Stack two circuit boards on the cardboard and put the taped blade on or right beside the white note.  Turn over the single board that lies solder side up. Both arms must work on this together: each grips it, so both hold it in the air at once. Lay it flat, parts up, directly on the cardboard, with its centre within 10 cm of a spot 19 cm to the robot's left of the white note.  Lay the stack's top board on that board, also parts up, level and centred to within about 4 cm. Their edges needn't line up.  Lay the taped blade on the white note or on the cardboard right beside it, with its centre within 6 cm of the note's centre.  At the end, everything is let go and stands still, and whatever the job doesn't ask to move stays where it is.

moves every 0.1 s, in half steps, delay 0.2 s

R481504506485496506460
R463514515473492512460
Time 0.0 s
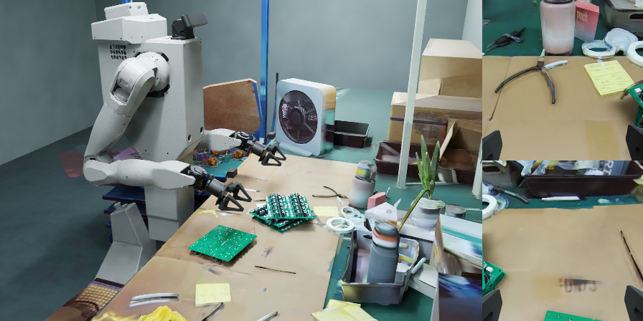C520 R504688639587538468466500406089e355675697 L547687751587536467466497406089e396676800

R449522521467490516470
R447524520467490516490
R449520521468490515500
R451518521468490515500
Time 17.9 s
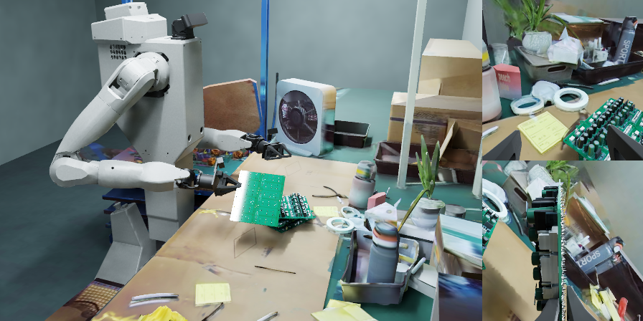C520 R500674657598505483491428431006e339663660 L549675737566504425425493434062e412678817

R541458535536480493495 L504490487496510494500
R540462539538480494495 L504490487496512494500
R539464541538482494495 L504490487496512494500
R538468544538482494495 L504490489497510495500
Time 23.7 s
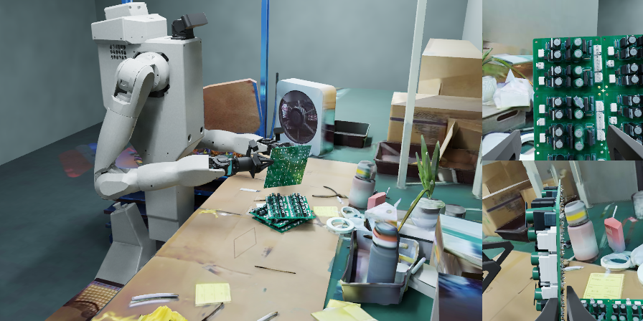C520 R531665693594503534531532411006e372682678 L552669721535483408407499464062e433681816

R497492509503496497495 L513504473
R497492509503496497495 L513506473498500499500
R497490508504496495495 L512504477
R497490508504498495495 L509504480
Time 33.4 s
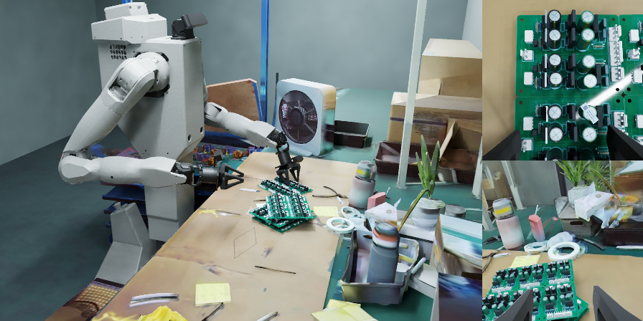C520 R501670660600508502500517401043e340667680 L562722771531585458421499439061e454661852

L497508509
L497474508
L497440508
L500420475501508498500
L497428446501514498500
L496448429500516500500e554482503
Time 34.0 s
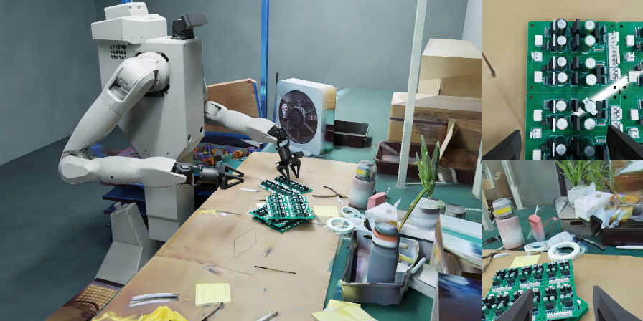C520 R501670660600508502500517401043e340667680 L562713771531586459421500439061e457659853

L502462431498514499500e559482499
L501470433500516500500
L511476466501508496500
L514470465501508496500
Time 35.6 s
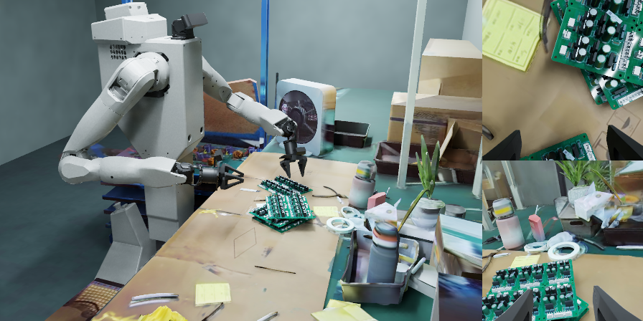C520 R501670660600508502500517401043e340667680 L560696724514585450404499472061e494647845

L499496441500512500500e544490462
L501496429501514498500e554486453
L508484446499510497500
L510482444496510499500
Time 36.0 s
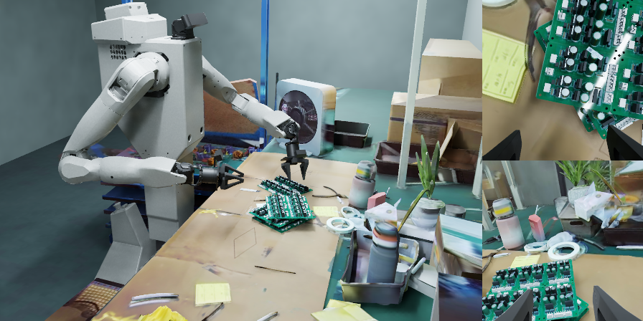C520 R501670660600508502500517401043e340667680 L558697714509586450402499480061e501647837

L505492436498512499500
L501506435500514500500
L499498447498510499500e535486463
L501492454499508497500e534480469
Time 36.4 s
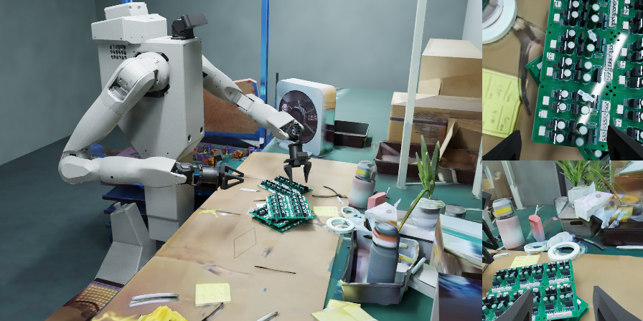C520 R501670660600508502500517401043e340667680 L559696702506585448401499488061e508646829

L505490460501508498500
L511494466501506498500
L507498473
L496500473498506499500
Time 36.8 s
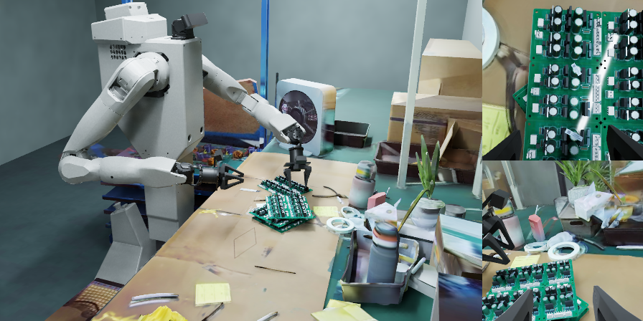C520 R501670660600508502500517401043e340667680 L559694694504585447400500493061e514644822

L494504479e521482488
L498506487e522478491
L508494488500502500500
L513488485499502497500
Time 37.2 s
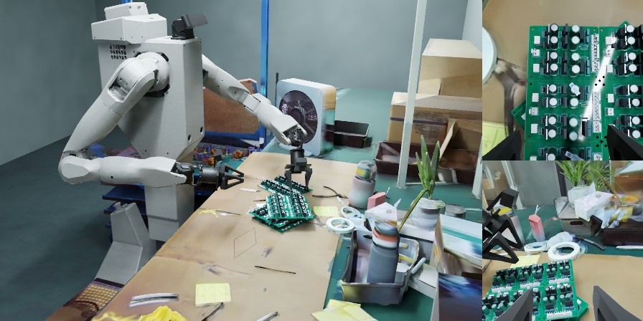C520 R501670660600508502500517401043e340667680 L556697689500585447400498497061e516643819

L505496485501504498500
L499500489
L496504494e512486496
Le510486501
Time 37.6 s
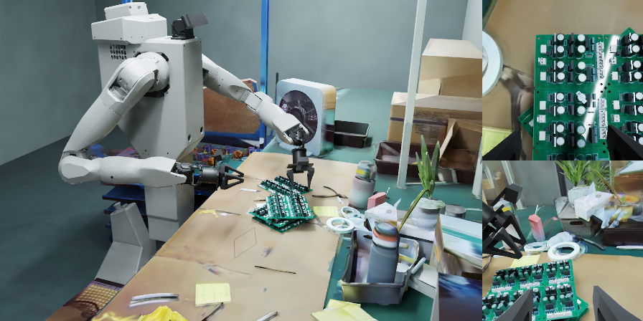C520 R501670660600508502500517401043e340667680 L559694687501584446400500498061e519640817

L506496502
L506494500
hold
L501502503
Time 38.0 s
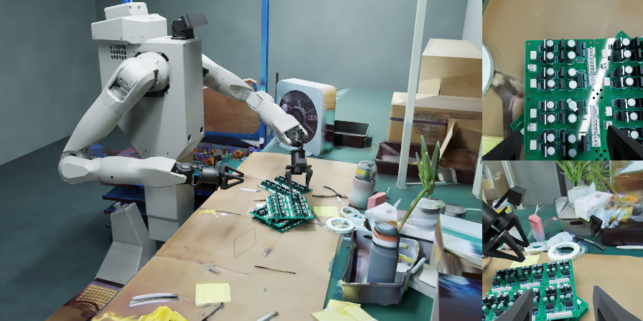C520 R501670660600508502500517401043e340667680 L557694685500584446400500499061e520639816

L501504504
L501504504
L499502502
hold
L499504502
L499504502
hold
L499502504
L504528501502498501500
L507548498
L508554496
L493548496501498503500
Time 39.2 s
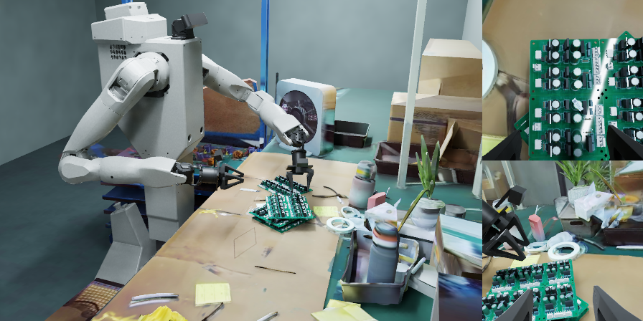C520 R501670660600508502500517401043e340667680 L561697687502584446400501497061e519640816

L491538495
L492530497e504496495
L498522499e509490499
L502512501
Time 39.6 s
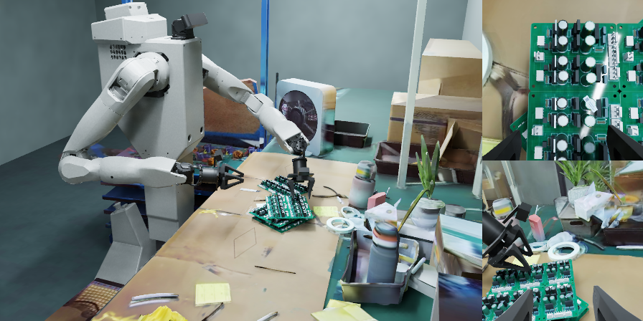C520 R501670660600508502500517401043e340667680 L559706686502585447400500496061e518642814

L509506499
L504512499
L500516500
L499516497e505494497
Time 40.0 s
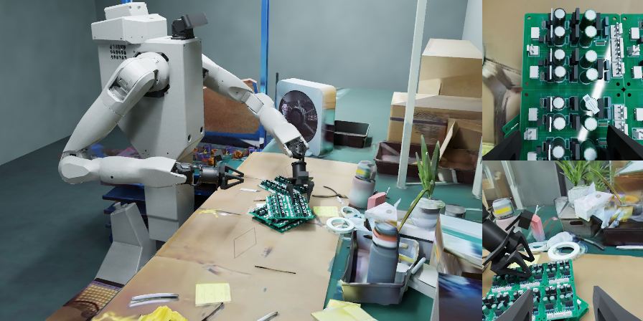C520 R501670660600508502500517401043e340667680 L560708686502585447400500496061e519641814

L497510497e507492498
L498504499
hold
hold
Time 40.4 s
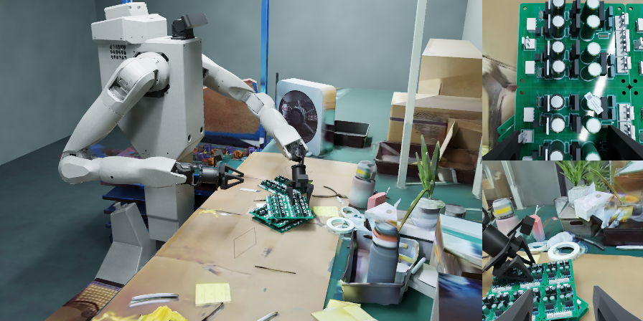C520 R501670660600508502500517401043e340667680 L559711686502585447400500497061e520641814

hold
hold
L500500500500500500464
L500500500500500500464
L500500500500500500479
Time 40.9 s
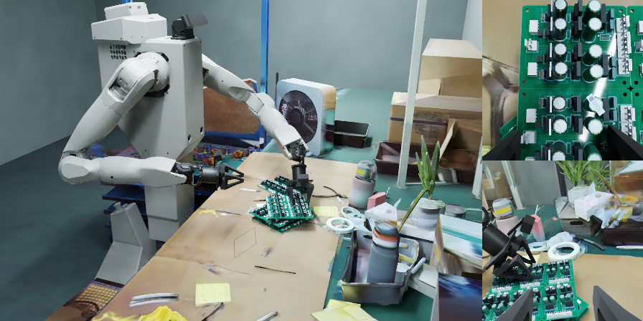C520 R501670660600508502500517401043e340667680 L559711686501585447400500497047e520641813

L504500501500500500488
L503500503500500500488
L504500501501500498488
hold
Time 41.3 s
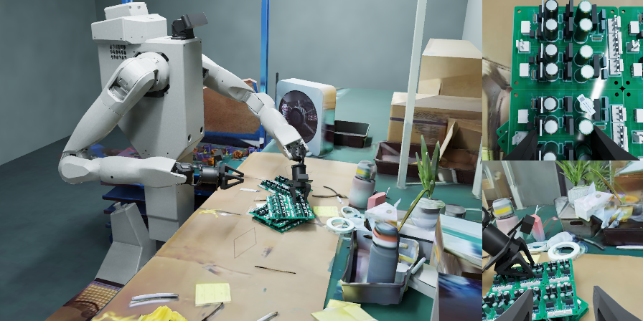C520 R501670660600508502500517401043e340667680 L559711686501585447400499497039e520640814

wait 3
L504472501
L501446503
L503432524498494499490
L506428544494490500490
L508460570496486499490
L500496582499484502490e480480573
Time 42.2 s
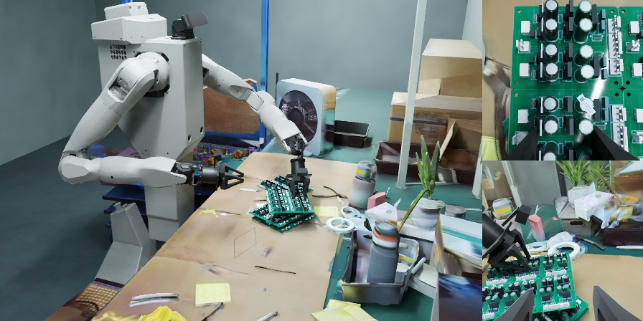C520 R501670660600508502500517401043e340667680 L559700689504585447400500494039e519638819

L489510577501486504490e480480567
L490504573499488504490
L504490569498486499490
L505488567496486499490
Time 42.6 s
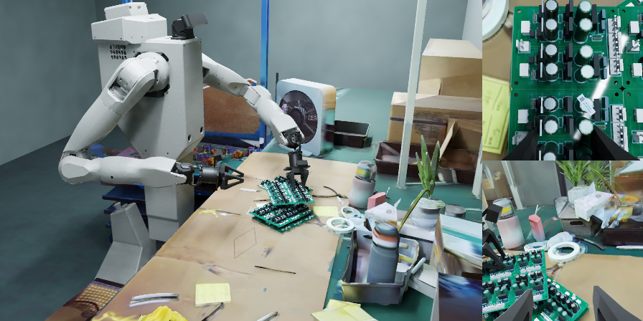C520 R501670660600508502500517401043e340667680 L559702706509586449402500482039e515635832

L494496568497486503490
L491502571497486503490
L494500570497486501490e476468559
L499498571497486501490e477462558
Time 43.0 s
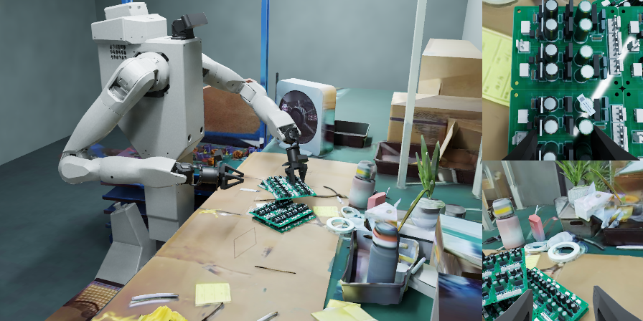C520 R501670660600508502500517401043e340667680 L560702719514585450404500472039e510632844

L506490571498486499490
L509484566497486497490
L500494570496486501490
L493500571497486503490
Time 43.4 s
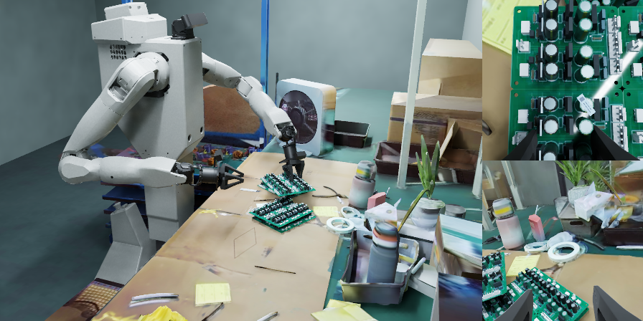C520 R501670660600508502500517401043e340667680 L561702734521585452407501462039e504626854

L497500571497486501490
L500494570498486499490
L502492570498484499490
L500494570497486501490
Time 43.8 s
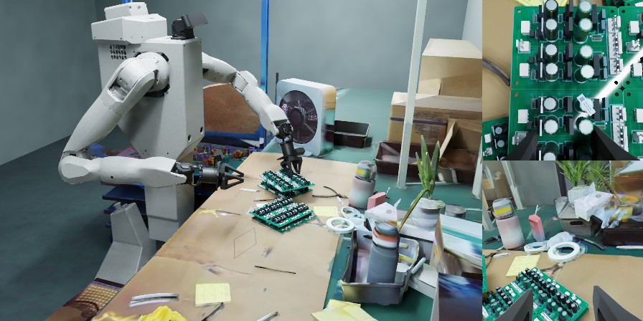C520 R501670660600508502500517401043e340667680 L561703748525585454412500453039e498620863

L500498570498486499490
L502500570498486499490
L500500563498486499490
L500516551497488501490
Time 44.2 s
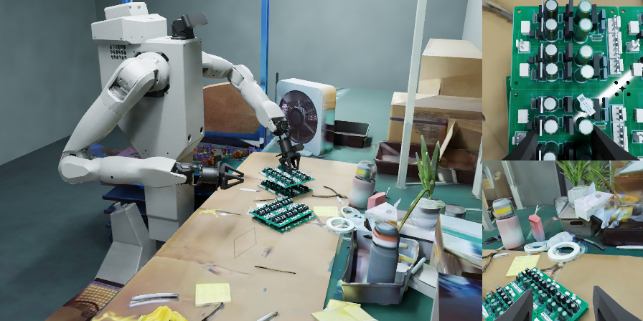C520 R501670660600508502500517401043e340667680 L561704763530585457417500444039e492614870

L501528536496492499490
L498528525496494501490
L497528509
L499522496
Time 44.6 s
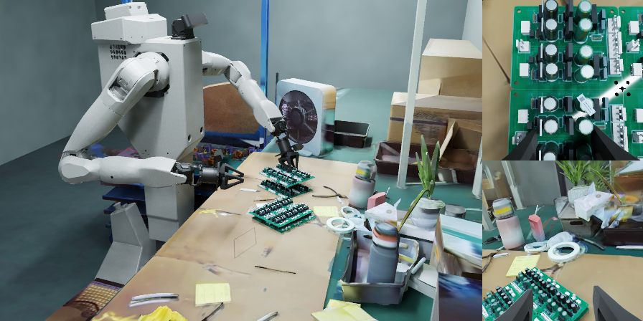C520 R501670660600508502500517401043e340667680 L561710774533585460421501438039e489611873

L503518491
L500514487
L499508489
L501506492
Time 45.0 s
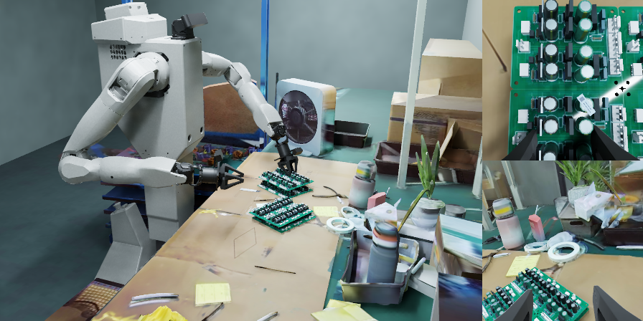C520 R501670660600508502500517401043e340667680 L561715774532586460422500438039e489613873

L503506492
L503510492
L501510492
L499506491
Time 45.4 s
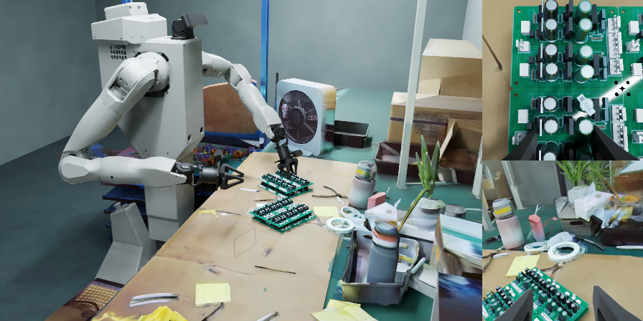C520 R501670660600508502500517401043e340667680 L561717774532585459422500438039e489614872

L498504493
L496502492
L497502491
L497502491
L499500491
L497500491
L497502491
L496502492
L496502492
L499500491
L499500491
L496502492
L496502492
L499502491498502499517
L499500491498502499517
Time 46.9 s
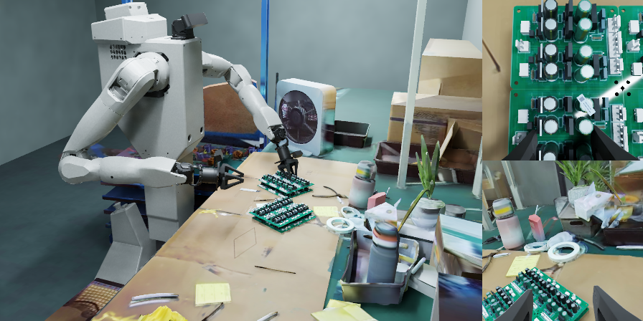C520 R501670660600508502500517401043e340667680 L561717774532585459422500438038e489615872

L494500492498500499513
L494502498
L496502499
L496502499
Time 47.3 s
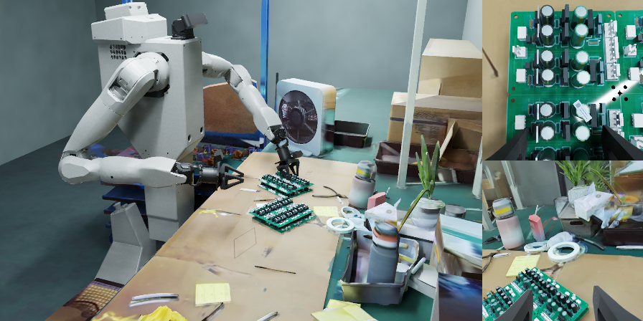C520 R501670660600508502500517401043e340667680 L562717773534584458421501438054e489615872

hold
L496470499
L496440499
L475432494500494500500
L458436494501486498500
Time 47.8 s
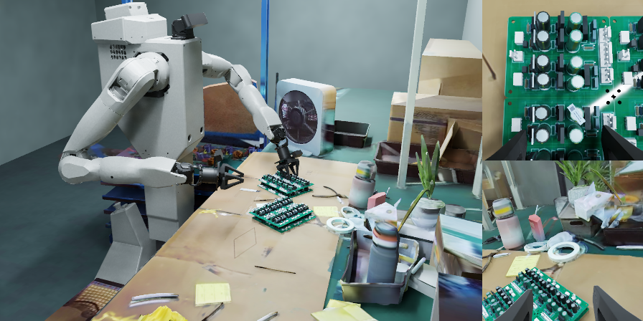C520 R501670660600508502500517401043e340667680 L560713771533584457421499438054e489613873

L429470485500484500500
L415500484501484503500
L418512485499484502500
L423508483500484500500
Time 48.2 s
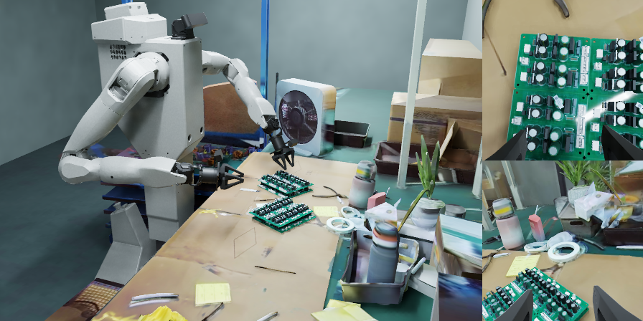C520 R501670660600508502500517401043e340667680 L552703770541584463430503429054e486608876

L422504480500482500500
L423504478497484501500
L421510478497484501500
L422512480500482500500
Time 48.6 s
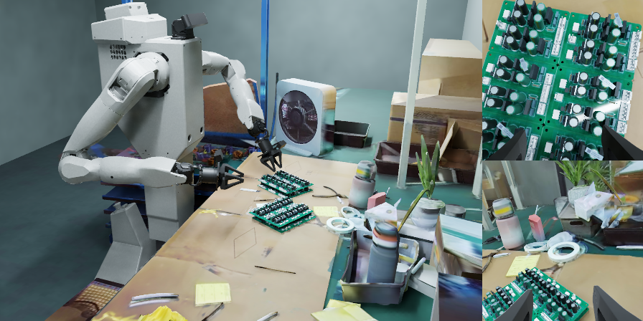C520 R501670660600508502500517401043e340667680 L539704767547583469440504420054e484610876

L423512478497482501500
L422518476497482501500e480552489
L427524480499482502500e475560485
L424530481499482502500e474562483
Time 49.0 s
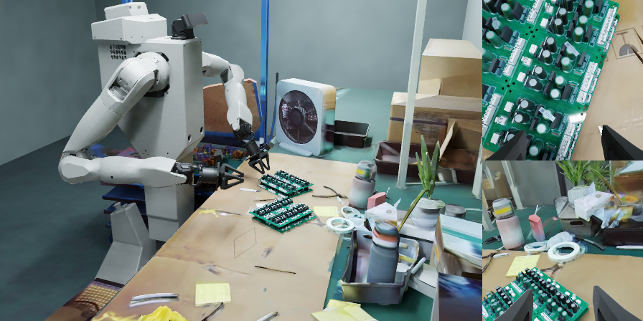C520 R501670660600508502500517401043e340667680 L526706764552582476451505413054e482617875

L436526483499488504500
L449522483497492503500
L470516490498492499500
L468520496501490498500
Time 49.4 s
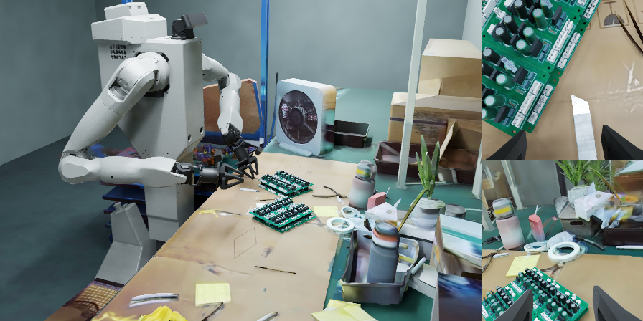C520 R501670660600508502500517401043e340667680 L515710761553582480460504409054e478626873

L452530499503490503500e298620485
L448534497503490503500e280628477
L448534504503486503500e276624471
L451534513506484502500e274614469
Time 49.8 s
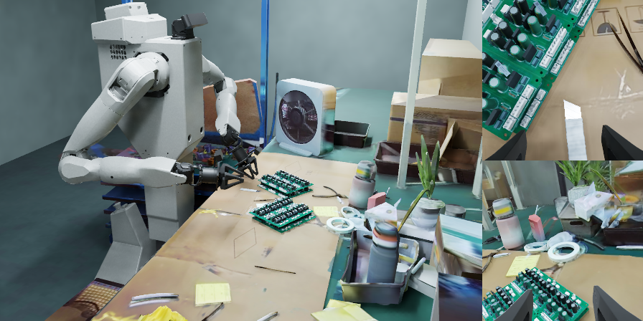C520 R501670660600508502500517401043e340667680 L515710759555581479461503408054e470632872

L451538521505482504500e277604467
L449540527507482504500e280594464
L452538530507482504500e289584463
L455536533507482504500e317566468
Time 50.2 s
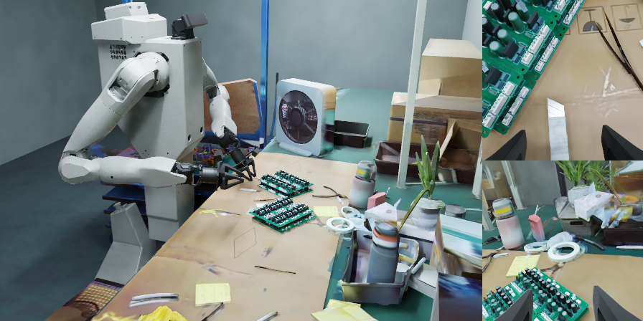C520 R501670660600508502500517401043e340667680 L513710756557580479462503407054e458641870

L461532533507484504500e348548475
L466528533507488504500e382532482
L470524526504492506500e418518487
L475518513503496505500e453508495
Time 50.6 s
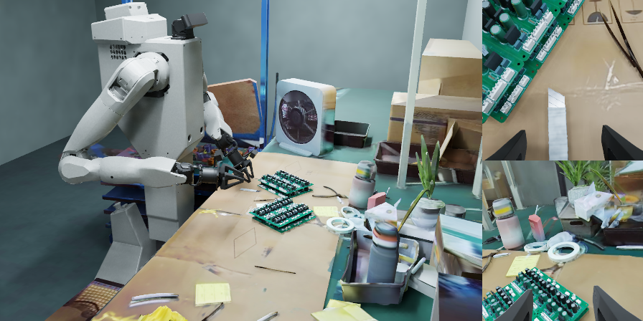C520 R501670660600508502500517401043e340667680 L510713758558580484468505406054e443648867

L484510503
hold
hold
hold
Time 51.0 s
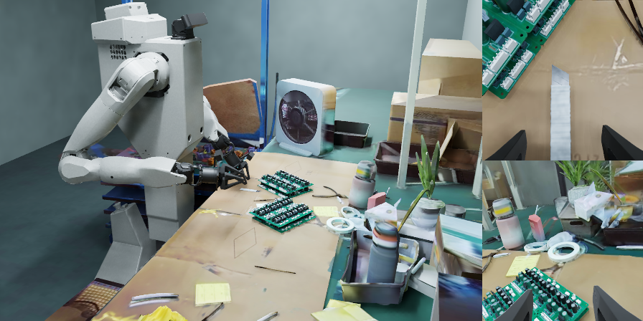C520 R501670660600508502500517401043e340667680 L507715759556582486470504405054e435650865

hold
L506518502500500500481
L514532503500498500480
L516536503500498500491e460526474
L511520499e448528472
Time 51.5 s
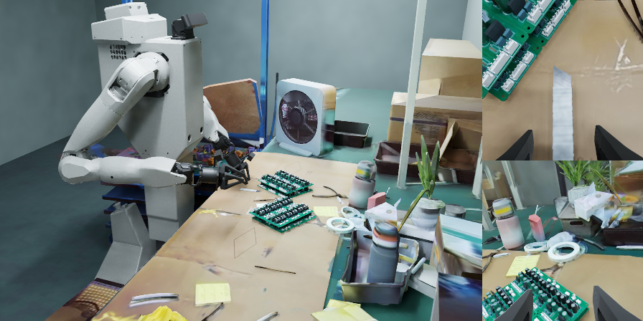C520 R501670660600508502500517401043e340667680 L508718761556582487469506405033e434651864

L492522497
L482528492498500506500
L498520499e460518476
L504514501e449520470
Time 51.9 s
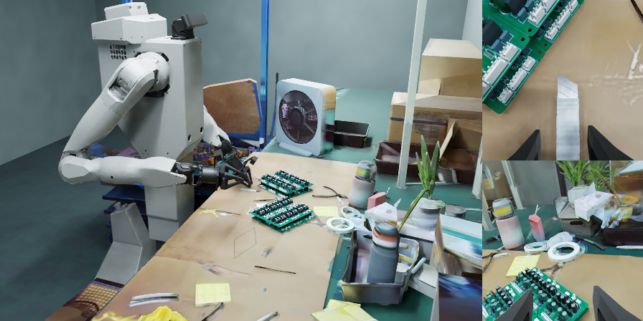C520 R501670660600508502500517401043e340667680 L510721760557581486470504405034e428655860

L491516497
L478524490498500506500
L494520500e463514477
L502512501e456516473
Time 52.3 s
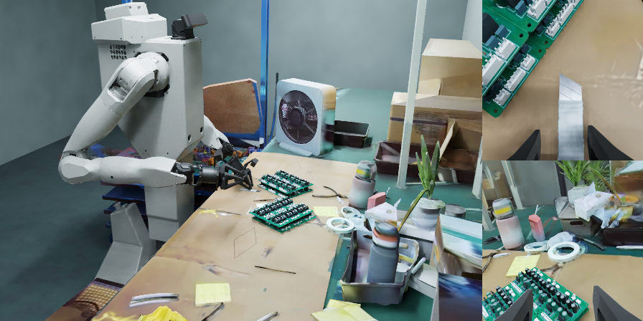C520 R501670660600508502500517401043e340667680 L509725759556582486470504405034e422658856

L492510497
L482508490
L492504497
L492504497
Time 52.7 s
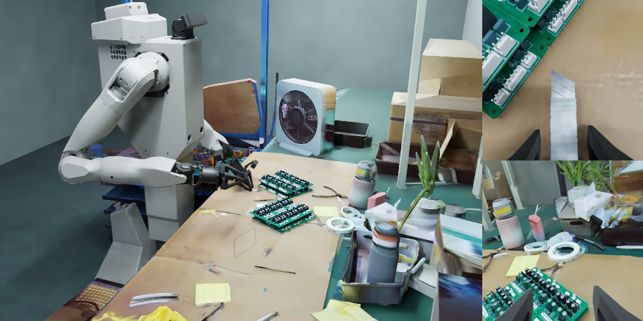C520 R501670660600508502500517401043e340667680 L512725760558580487471506404034e418659853

L492504497
L492504497
L492504497
L494504498
L494504498
L494504498
L496502499
L496502499
L496502499
L496502499
L496502499
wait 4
L498506499
L498508499
L498508499e483506488
L497508501e483506488
L499508504
L499508504
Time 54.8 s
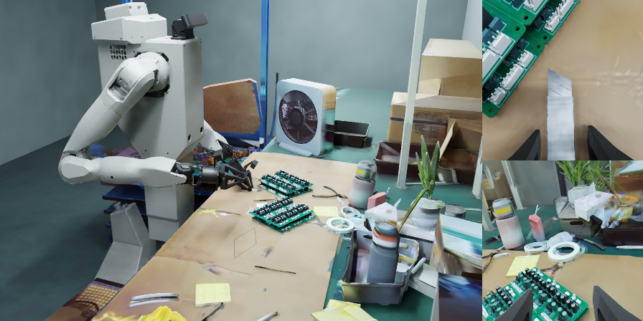C520 R501670660600508502500517401043e340667680 L511725760558580487471505405034e417659853

L499508504
L499508504
L499506504
L499506502
L499508504
L499508504
L499508504
L499506502
L499506504
L499508504499500502474
L499508502499500502474
L497508497499502502486
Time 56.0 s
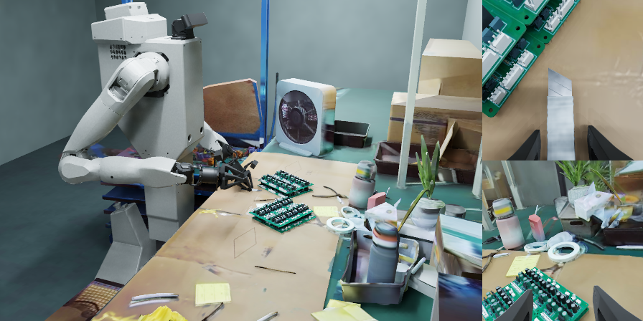C520 R501670660600508502500517401043e340667680 L512725761558580488471507404022e416660852

L496506492497502501491
L496506492497502503491
L496506492497502503491
L496508492
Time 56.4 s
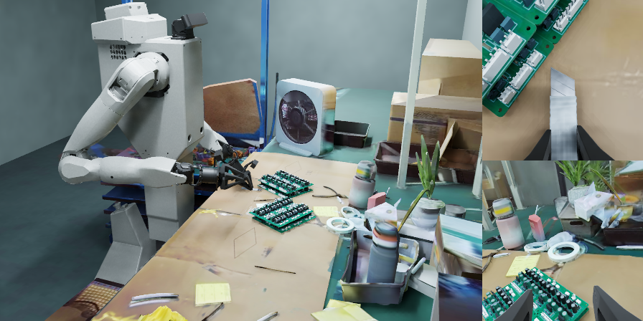C520 R501670660600508502500517401043e340667680 L512725762559580488471507404018e415659852

L496506492
L496506492
L496506492
L496508492
L496506492
L496506492
L496508492
L496506492
L496506492
L496508492
L496508492
L496506492
L496482492
L494458492
L503446467498506499490e481516475
L523436449500510494490e494534456
L536452430499510491490
L544464426497512489490
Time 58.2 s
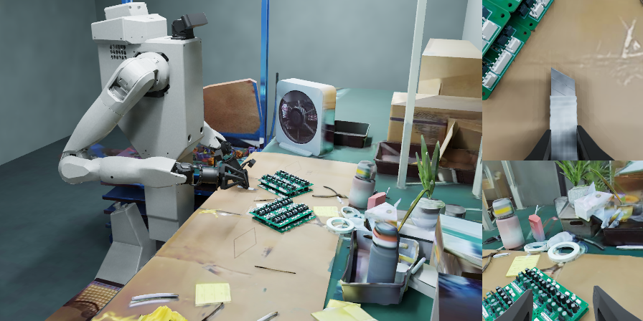C520 R501670660600508502500517401043e340667680 L507721756552584485465504407018e415661850

L544476430499512489490
L540480463501506492490
L543478460501506492490
L537480445501510492490
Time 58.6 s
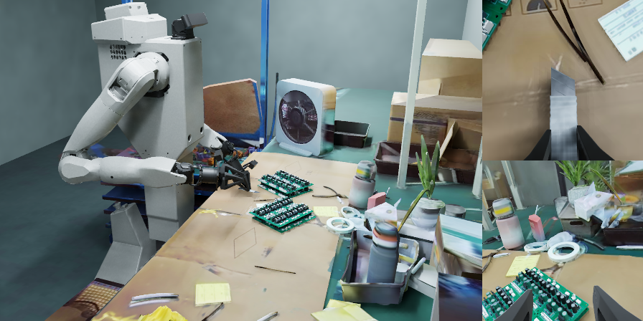C520 R501670660600508502500517401043e340667680 L510719742551583478456503410018e420668842

L537480426499512491490
L542474457499504489490
L541480459499506489490
L537488451501508492490
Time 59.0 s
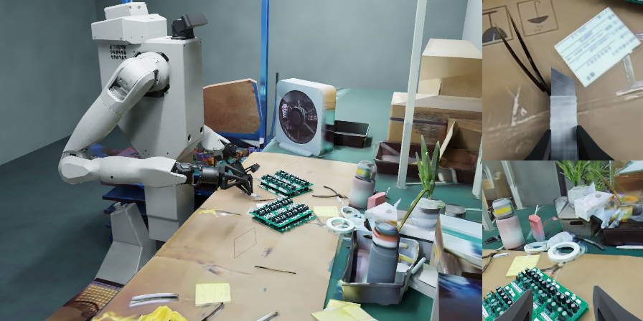C520 R501670660600508502500517401043e340667680 L511718729548583473448502415018e426673836

L535488444500510494490
L542480463499504491490
L535492482499500489490
L530506493499498489490e532500504
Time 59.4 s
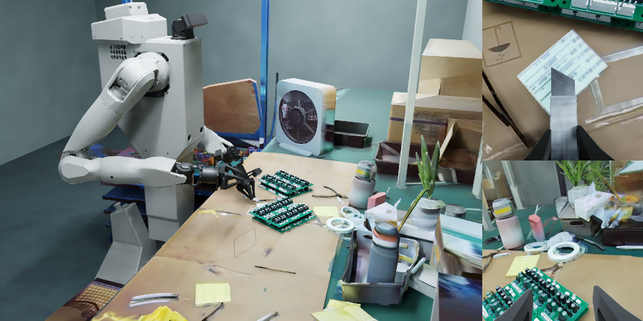C520 R501670660600508502500517401043e340667680 L513719720546583470442503419018e432676831

L522516497500498494490e531496508
L529506501500498494490
L540496505499496489490
L533490503499496489490
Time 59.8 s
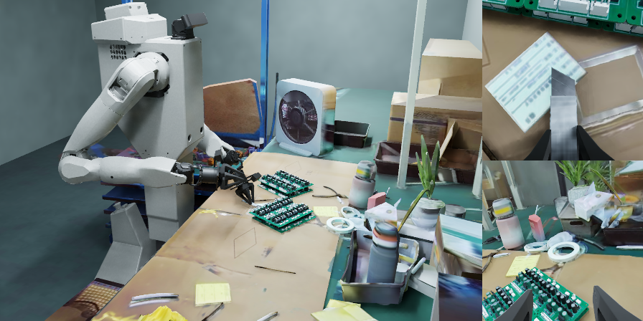C520 R501670660600508502500517401043e340667680 L512724718545584469440502420018e435676830

L528492505501496492490
L524496504501498492490e523496508
L524500504501496492490e525496508
L525502506500498494490
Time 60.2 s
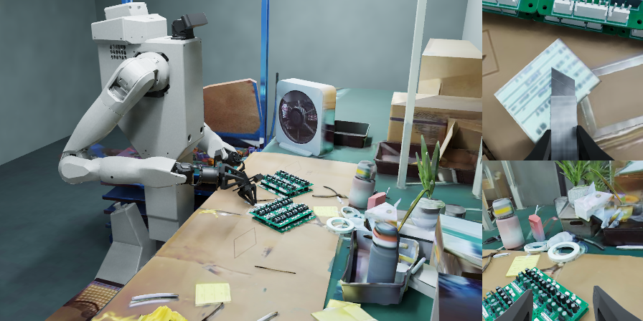C520 R501670660600508502500517401043e340667680 L514725717547583469441503420018e437676830

L525498508502498494490
L523496508502496494490
L523496508502496494490
L522496510502496494490
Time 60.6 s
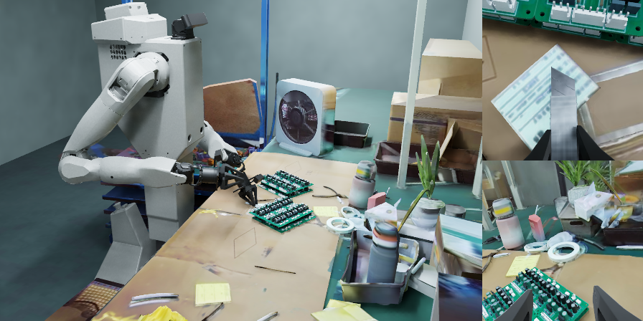C520 R501670660600508502500517401043e340667680 L514725717547582467440502420018e439676831

L524496510502496494490
L522496510502496494490
L522496510502496494490
L523496508502496494490
L523496508502496494490
L522496510502496494490
L524496510502496494490
L522496510502496494490
L522496510502496494490
L522496510502496494515
L522496510502496494515
L524496510502496494512
L523498514504496495500
